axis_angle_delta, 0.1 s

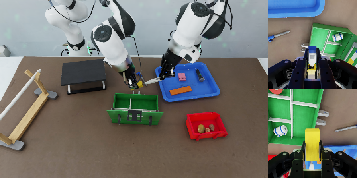R 489 -2 151, -5 35 -94, -100 -10 2, 26. L 479 123 202, 3 -25 -97, 99 11 0, 16. Camera 1034 -25 847, -60 1 -80, 1 100 1

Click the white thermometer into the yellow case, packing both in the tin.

right position: 0.0 0.0 0.0; gripper: 0.0
left position: 0.1 -0.9 -0.5; rotation: -1.00 0.02 -0.01 2.1; gripper: 0.0
